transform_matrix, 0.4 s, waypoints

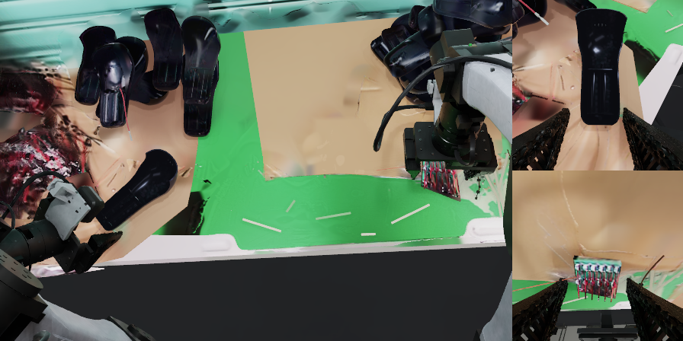R 309 -197 17, -17 0 -99, -2 -100 1, 80. L 223 339 16, 48 -52 -71, -73 -68 0, 73. Camera -5 4 850, 35 10 -93, 4 -100 -9
right matrix: 0.986 -0.021 -0.168 0.309 -0.022 -1.000 -0.004 -0.197 -0.168 0.008 -0.986 0.017; gripper: 0.080
left matrix: 0.484 -0.732 0.480 0.223 -0.519 -0.681 -0.516 0.339 0.705 0.000 -0.709 0.016; gripper: 0.073

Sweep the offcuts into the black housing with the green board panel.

right matrix: 0.983 -0.030 -0.179 0.306 -0.031 -1.000 0.000 -0.196 -0.179 0.006 -0.984 0.016
left matrix: 0.484 -0.731 0.482 0.223 -0.517 -0.683 -0.516 0.339 0.706 0.001 -0.708 0.016; gripper: 0.072
